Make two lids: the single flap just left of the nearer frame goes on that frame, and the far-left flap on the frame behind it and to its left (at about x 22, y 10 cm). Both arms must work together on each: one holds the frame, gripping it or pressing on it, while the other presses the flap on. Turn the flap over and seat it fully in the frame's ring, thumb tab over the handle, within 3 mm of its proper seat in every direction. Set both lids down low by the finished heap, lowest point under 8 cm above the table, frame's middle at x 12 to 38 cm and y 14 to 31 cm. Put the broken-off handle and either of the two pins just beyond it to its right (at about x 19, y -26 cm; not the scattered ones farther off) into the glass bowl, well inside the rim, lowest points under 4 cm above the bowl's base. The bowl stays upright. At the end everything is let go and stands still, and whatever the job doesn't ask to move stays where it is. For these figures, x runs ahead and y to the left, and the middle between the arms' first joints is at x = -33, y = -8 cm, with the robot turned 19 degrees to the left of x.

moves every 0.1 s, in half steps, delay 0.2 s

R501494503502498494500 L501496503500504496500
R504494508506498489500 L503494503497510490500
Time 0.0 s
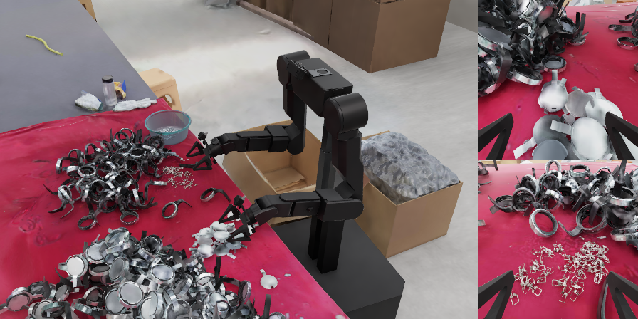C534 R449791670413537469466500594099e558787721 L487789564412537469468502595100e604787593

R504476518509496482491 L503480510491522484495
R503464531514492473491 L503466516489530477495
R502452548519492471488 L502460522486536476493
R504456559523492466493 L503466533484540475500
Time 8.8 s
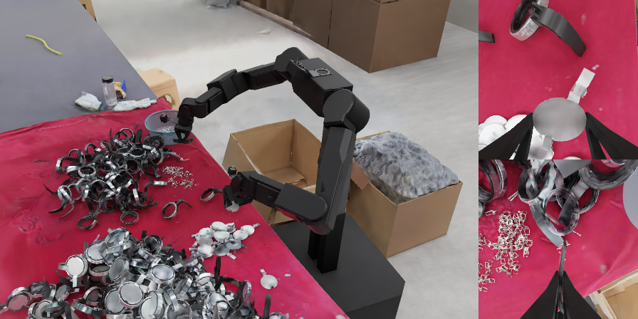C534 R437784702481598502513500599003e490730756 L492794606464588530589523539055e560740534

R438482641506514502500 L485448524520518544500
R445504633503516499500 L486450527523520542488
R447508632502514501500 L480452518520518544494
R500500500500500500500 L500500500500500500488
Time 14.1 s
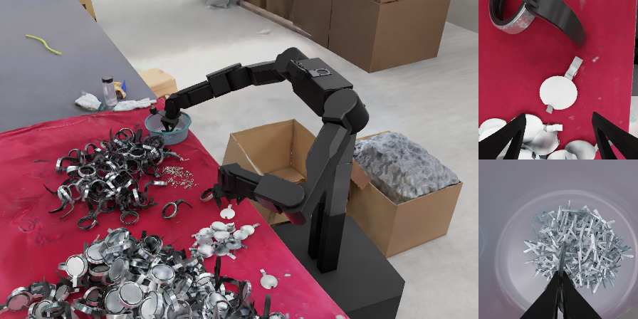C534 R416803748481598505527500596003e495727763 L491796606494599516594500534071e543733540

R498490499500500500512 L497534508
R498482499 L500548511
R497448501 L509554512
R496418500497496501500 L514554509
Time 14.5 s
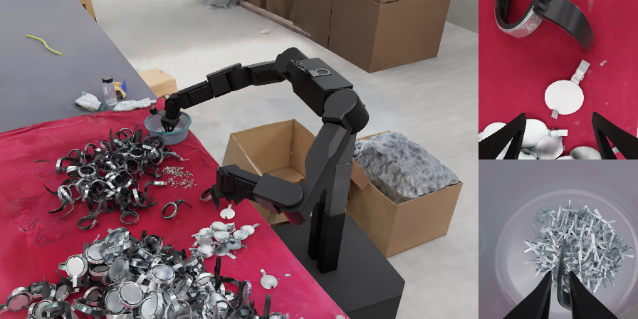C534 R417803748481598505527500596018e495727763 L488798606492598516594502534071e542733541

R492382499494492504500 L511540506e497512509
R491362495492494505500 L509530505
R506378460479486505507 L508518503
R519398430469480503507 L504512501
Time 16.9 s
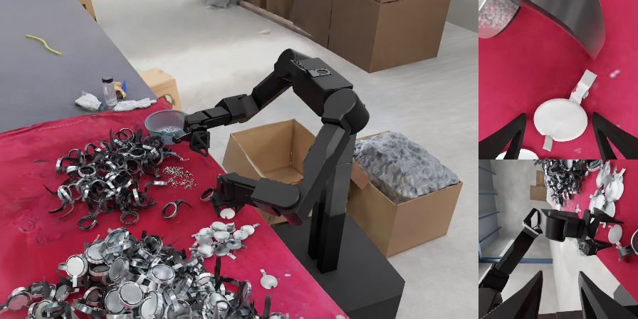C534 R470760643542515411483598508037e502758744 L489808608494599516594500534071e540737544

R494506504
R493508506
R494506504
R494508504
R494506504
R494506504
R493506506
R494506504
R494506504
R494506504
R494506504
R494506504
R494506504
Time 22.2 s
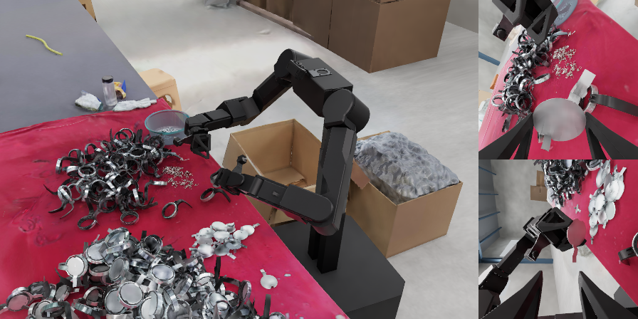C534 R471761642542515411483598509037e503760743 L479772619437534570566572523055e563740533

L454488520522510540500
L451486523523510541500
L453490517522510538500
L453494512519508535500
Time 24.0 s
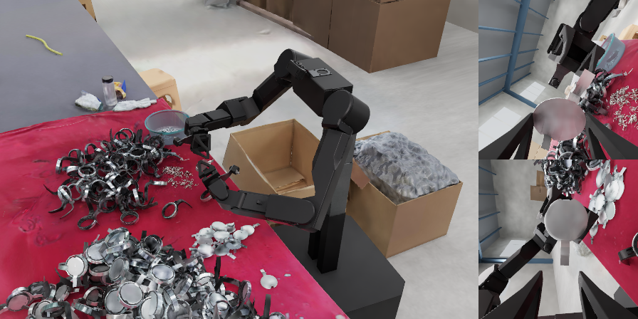C534 R471761642542515411483598509037e503760743 L465763627449475583523588541055e553754548

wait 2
R500502496
R502502490
R505506481
R508508473
R514508462500498496500
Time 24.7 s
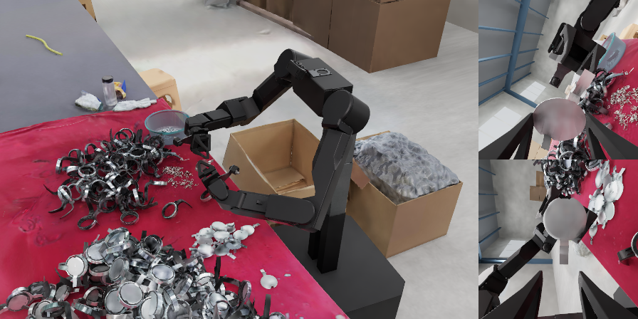C534 R470762641541516410482598509037e503761742 L465763627449475582523588541055e553754548

R515508459
R511504464
R508502471
R506500479
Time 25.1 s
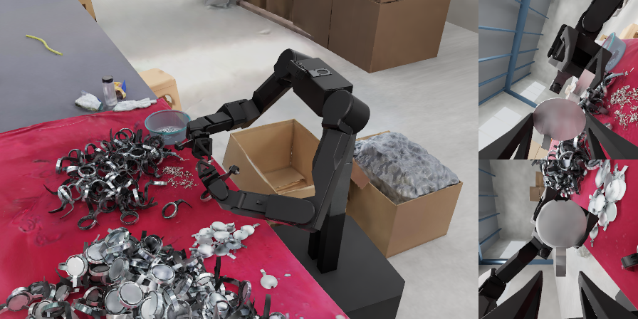C534 R472763636542515410484598509037e503762739 L465763627449475582523588541055e553754548

R504500484
R502498488
R500498489
R500498489
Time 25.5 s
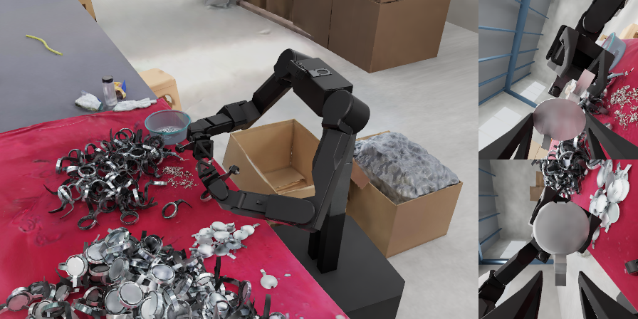C534 R473764634542515410484598509037e503763738 L465763627449475582523588541055e553754548

R500498489
R501498492
R501498492
R500498494
R500498494
R500498494
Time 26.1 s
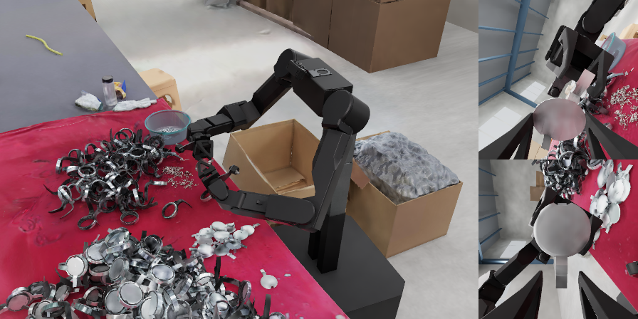C534 R473764633542515410484598509037e503763737 L465763626449475582523588541055e553754548

R501500496
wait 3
R498504499498500499496 L500500500500500500490
R497506501
R497506501499500497485
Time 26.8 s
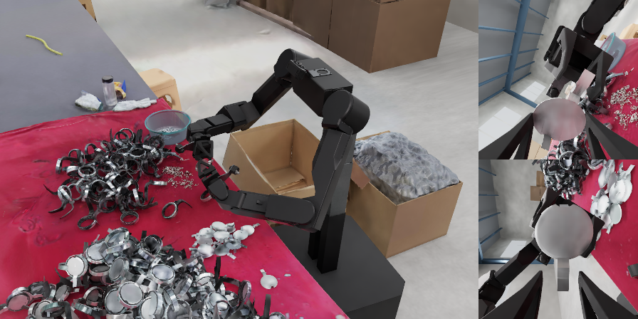C534 R473763633542515410484598509037e502763737 L465763626449475582523588541055e553754548

R499504502501500498488
R502502501500500500494
hold
hold
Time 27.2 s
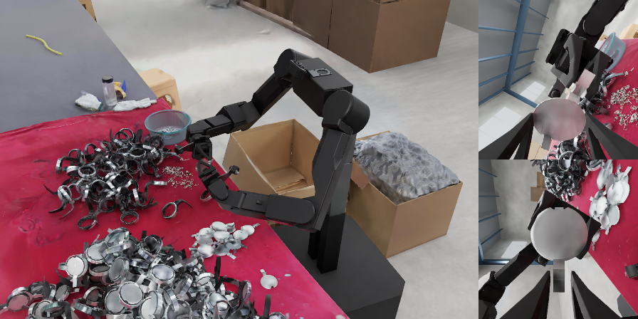C534 R472764633542515410485598509021e502763736 L465763626449475582523588541055e553754548

hold
R502500501498500499478
R502500501498500499478
R502498501501500498490
R502498501501500498490
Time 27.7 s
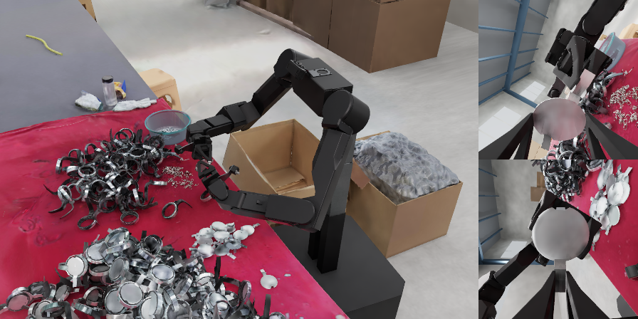C534 R472764633542515410484598509010e502763736 L465763626449475583523588541055e553754548

R502498501498498499490
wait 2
L500498500502500501520
L500498500502500501520
L499500502500500500514
hold
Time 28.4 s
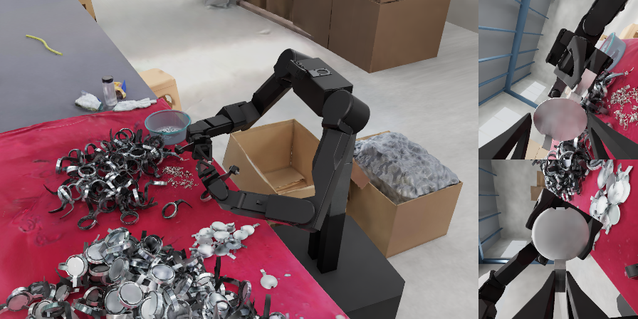C534 R473764633542515410484598509011e502764736 L465763626449475582523588541066e553754548

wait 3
R497498508 L504504495
R492496516 L509506488
R479492535506506502490 L518512479502498494500
R466488551512510507490 L526518471503492491500
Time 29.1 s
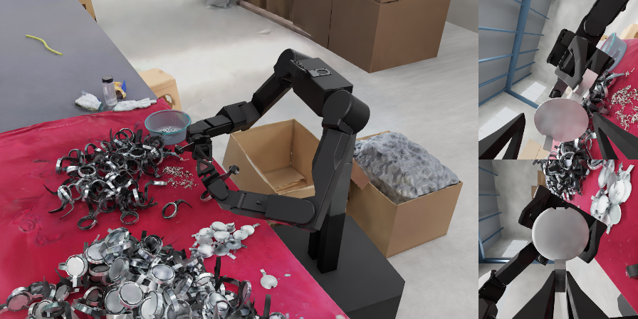C534 R473764633543514411485599508011e502763737 L465762627450474583523588541073e554755548

R455474560522520515490 L539528470508484479500
R453460553531526520490 L547526477515480471500
R461444543533524527490 L555522497521480467494
R462440539532522529490e477450534 L552520509523476461494
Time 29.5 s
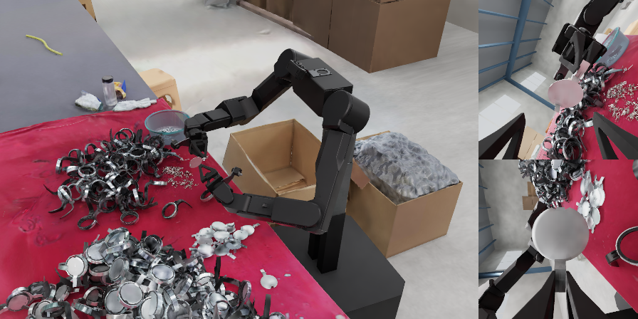C534 R466765641533526409486596522010e502759743 L468766623440476576528583548073e560756546

R477454528522514521490e484466520 L555516514523476461493
R486462514512508515490 L555512514524476464500
R495480509507504509490 L552512509524476464495
R497486508504502508490 L553514511524476464500
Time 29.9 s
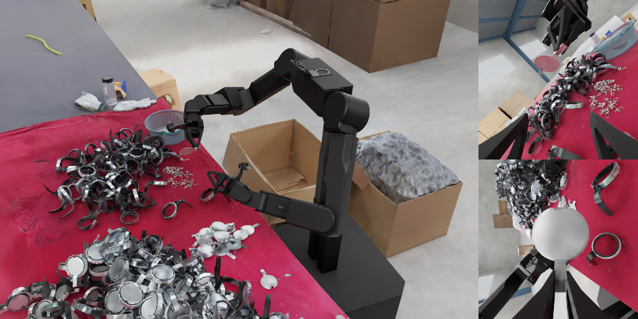C534 R459758648515546413480588543010e498751749 L475772624420486559537565567065e571762547

R500490504502500507490 L550512514524474464495
R500492504502500505490 L549510518526474463500
R500494504 L544508525528476464500e552544551
R500492504 L540510525529476466500e547544558
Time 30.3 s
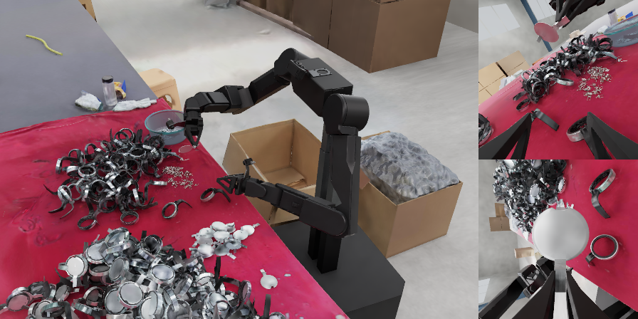C534 R458756648513548413480587545010e498750750 L484778624408504538536543583059e582769552

R500492504502500507490 L531524515529472466500
R500492504502500507490 L523538513526474463500
R500492504 L512540509522478468500
R500494506 L506538507520480473500
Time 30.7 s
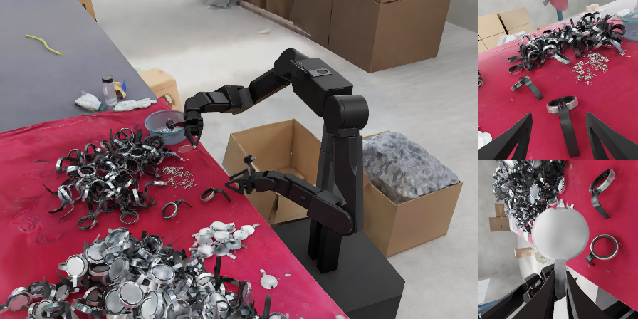C534 R458756648513548413480587545010e498750750 L490784626405525521526517595058e589776563

R500494506 L502530501514484480500
R500494506 L504524501509490488500
R500494506 L504518500505496493500
R500494506 L505514498
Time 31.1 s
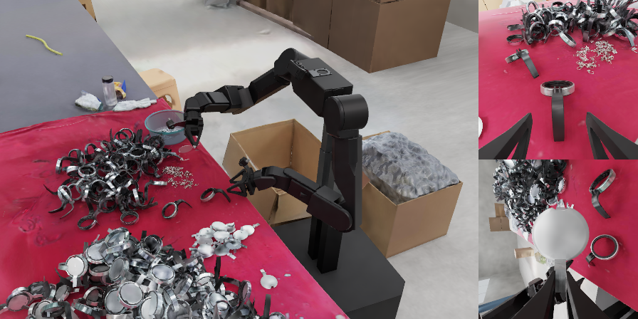C534 R458756648513548413479587545010e498750750 L490789628408538513515502599058e590781571

R499494504 L504506500
L504506500
L504506500
L504506500
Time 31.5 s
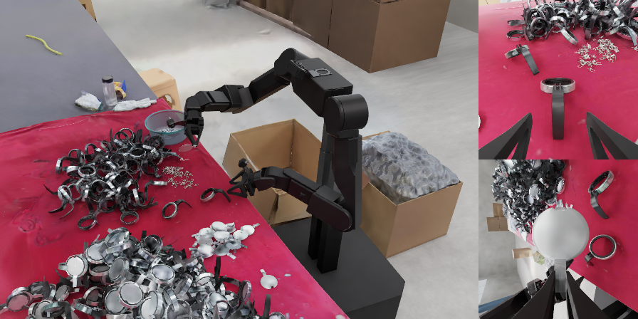C534 R458756649512549413478586545010e498749750 L490790627409539513514500599058e591781572

L504506500
L504504500
L503504499
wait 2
L496508499
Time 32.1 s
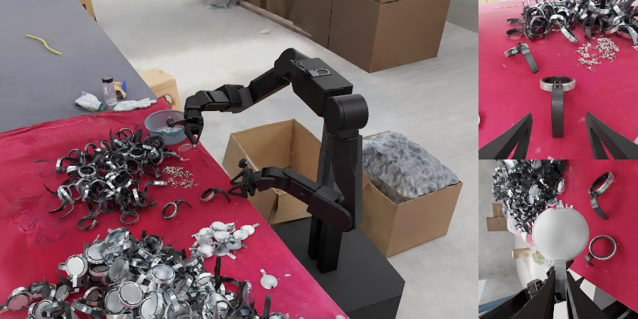C534 R458755649512549413477586545010e497749750 L491791628409539513514500599058e591781572

L492512499
L483522500
L471526502
L465530502
L456526499
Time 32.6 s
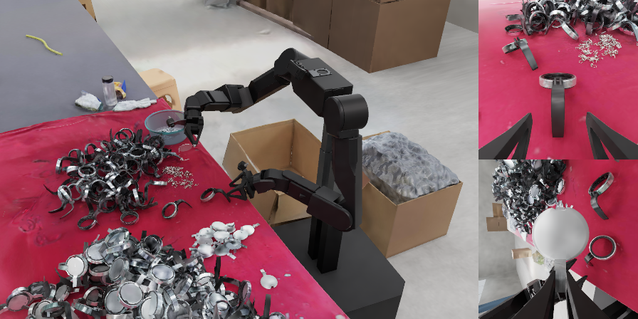C534 R458755649512549413477586545010e497749750 L490795628410541513514499599058e590782573

L458516497
L464510500
L475502499
L481498499
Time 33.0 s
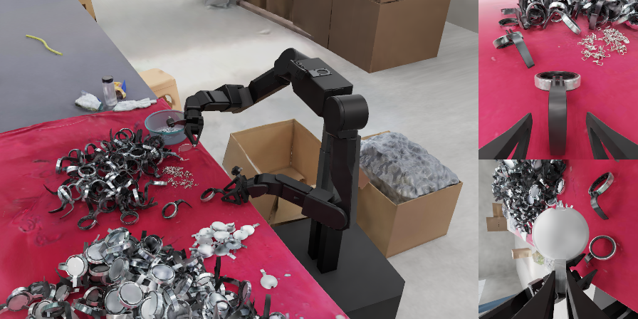C534 R458755649512549413477586545010e497749750 L484800628410541513514499599058e587782575

L485494499499502504476
L487492500499502504476
L488490498499500502488
L490490498
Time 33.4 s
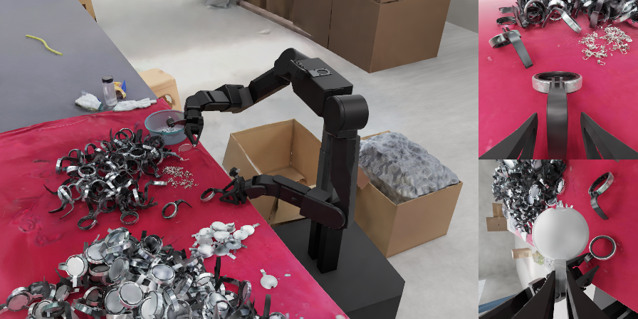C534 R458755649512549413477586545010e497749750 L482802629410541513514500599039e585783575

L490488498
L490488498
L490488498499500504467
L490488498499500504467
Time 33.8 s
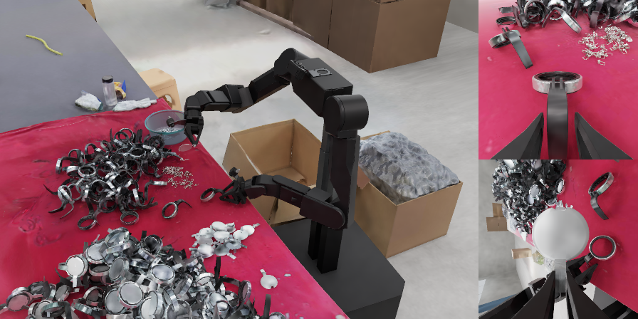C534 R458755649512549413477586545010e497749750 L482802629410541513514500599033e585783575

L490488498499500504481
L489488500499500504484
L489490500499500504484
L489490500499500502484
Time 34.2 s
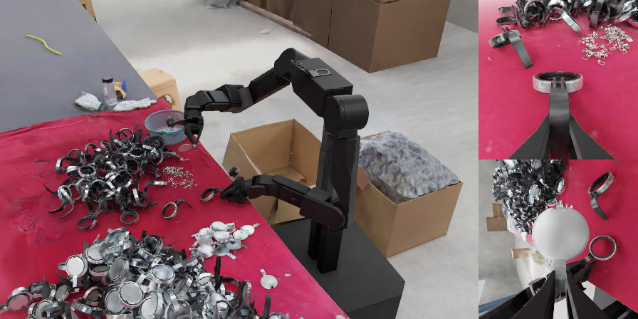C534 R458755649512549413477586545010e497749750 L482802629410541513514500599016e585783575

L490490498
L490488498
L490488498
L490490498
L490488498
L494490500
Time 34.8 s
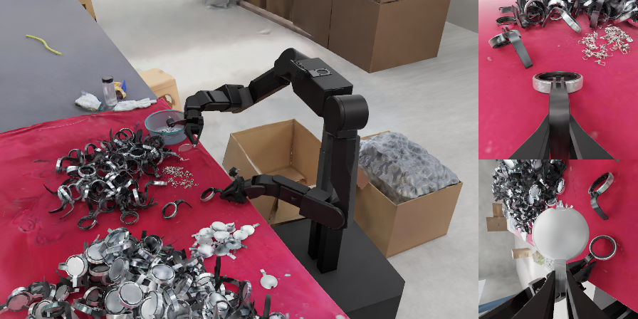C534 R458755649512549413477586545010e497749750 L482802629410542513514500599016e585783575

L494492500
L494492500
L494492500
L494492500
L493492502
L496492500
L497496501
L499496502
